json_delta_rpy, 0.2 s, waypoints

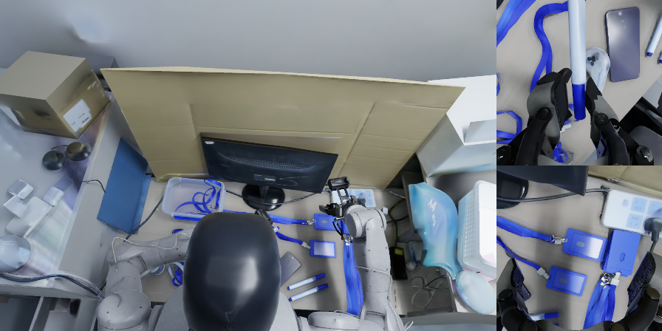R 464 -350 212, 57 15 -81, 26 -96 1, 121. L 308 -56 170, 20 -43 -88, -78 -61 12, 14. Camera 2 -38 1338, 47 3 -88, 7 -100 1

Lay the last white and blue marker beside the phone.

{"left": {"position": {"x": -18.6, "y": -67.2, "z": -13.8}, "rotation": {"roll": -0.5, "pitch": -0.4, "yaw": -8.4}, "grip": 0.00}}
